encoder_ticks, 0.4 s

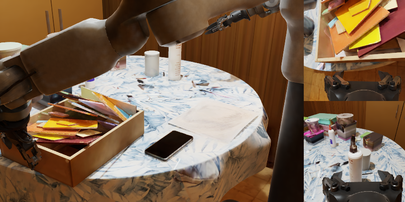R joints 45 -18 -100 108 68 -7 -15, 489 -417 231, 81 32 -49, 38 -93 1, 89. L joints -4 -34 59 -38 -7 -29 43, 598 535 56, 40 -28 -87, -91 1 -42, 89. Camera -79 995 539, 47 -79 -40, -86 -52 0
2565,1841,908,3273,2827,1967,1877,89,2001,1656,2714,1615,1972,1713,2532,89

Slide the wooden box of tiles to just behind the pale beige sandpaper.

2565,1841,908,3273,2827,1967,1877,89,2026,1642,2693,1629,1983,1713,2520,89
